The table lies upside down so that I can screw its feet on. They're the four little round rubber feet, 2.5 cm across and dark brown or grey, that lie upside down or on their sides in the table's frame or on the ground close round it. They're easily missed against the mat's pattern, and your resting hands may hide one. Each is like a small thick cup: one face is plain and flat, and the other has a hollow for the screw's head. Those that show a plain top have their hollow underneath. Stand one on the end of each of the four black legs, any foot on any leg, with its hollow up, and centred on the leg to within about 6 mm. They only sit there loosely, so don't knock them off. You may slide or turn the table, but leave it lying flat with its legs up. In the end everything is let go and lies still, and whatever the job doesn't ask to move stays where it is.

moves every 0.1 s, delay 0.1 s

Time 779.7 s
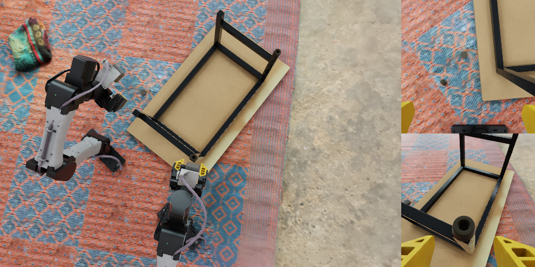C580 R496765269520551583597499477055 L423771335532588534572500431094

R495479480480500505500
R496481484483500504500
R498485490489500503500
R499488495493500502500
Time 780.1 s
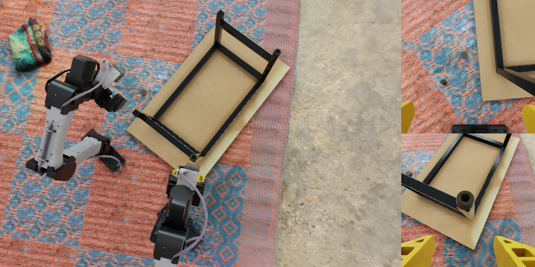C580 R494761262516572568597499478055 L423771335532588534572500431094

R499491498
R500493499
R500494500
R500495500
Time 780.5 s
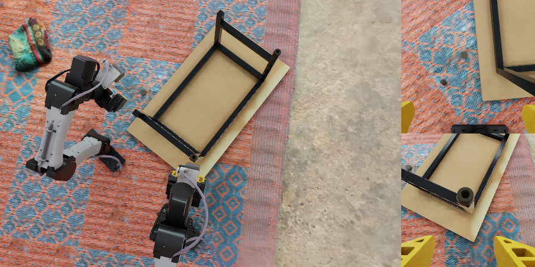C580 R494760261516574566597499478055 L423771335532588534572500431094

R500495499
R500495500
R500496500
R500498500
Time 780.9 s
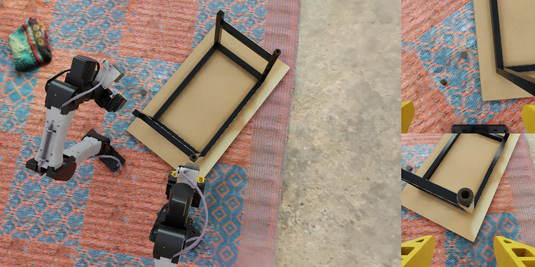C580 R494759261516573566597499478055 L423771335532588534572500431094

hold
hold
hold
L498508502499502503462
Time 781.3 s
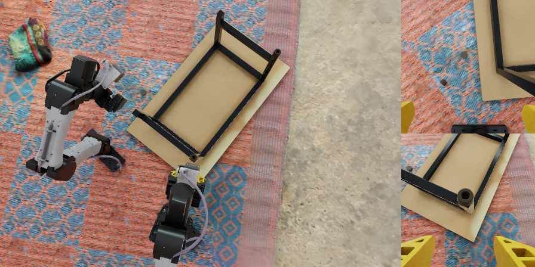C580 R494758261516573566597499478055 L423771335532588534572500431094

L496516504498504506462
L491539510495511514482
L487556515493517520500
L480568517491521525500
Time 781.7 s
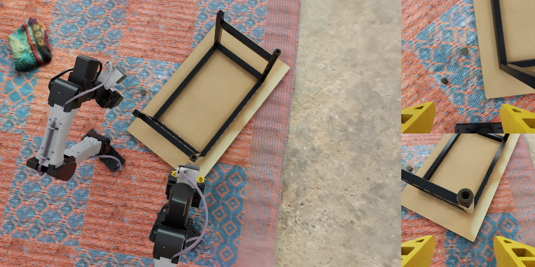C580 R494758261516573566597499478055 L422779337527592528566503425057

L477573519490524526500
L474575518490527526500
L472573516491529525500
L471572514490530524500
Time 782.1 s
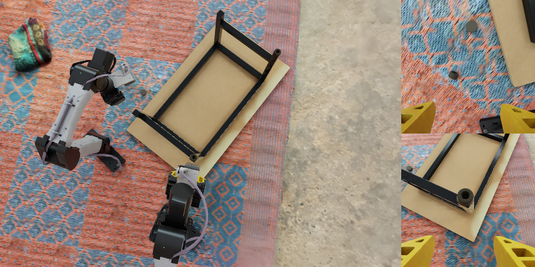C580 R494758261516573566597499478055 L417803345508599511545507411057

L470571512489530523500
L472561509491526520500
L475552505492523517500
L480536502494516512500
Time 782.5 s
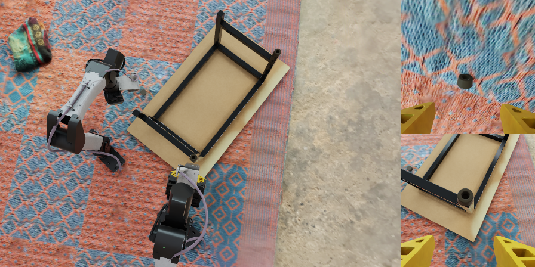C580 R494758261516573566597499478055 L412822350492600503522505402057

L485526499495511509500
L489514498497506506500
L492508498498503504500
L494505498499502503500
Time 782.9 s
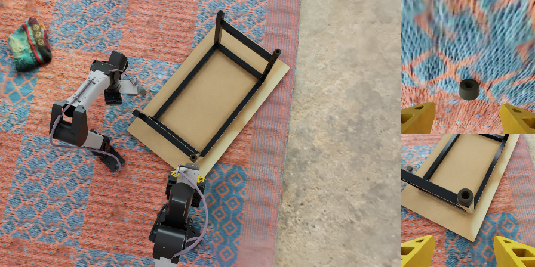C580 R494758261516573566597499478055 L409829351485599501510502401057

L495505498
L495505497
L495504497
L496503498
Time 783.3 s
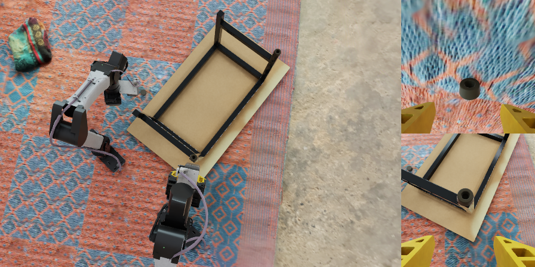C580 R494758261516573566597499478055 L409830351484599501509502400057

L497502499
L498502499
hold
hold
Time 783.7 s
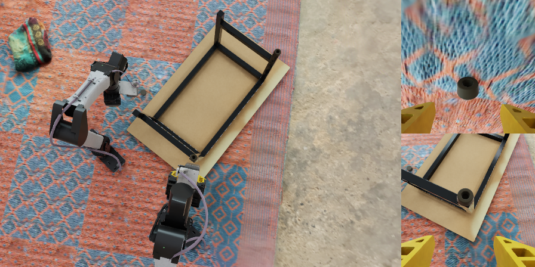C580 R494758261516573566597499478055 L408830350483599500509502400057

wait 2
L500506501499499502500
L499513501499499504500
L498519500499499505500
L498521499499499506500
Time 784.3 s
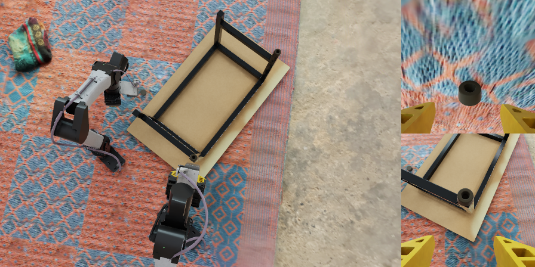C580 R494758261516573566597499478055 L407834351481598499509501400057

L499516499500499504500
L501511498500499503500
L502505498501500502490
L503502499501500501490
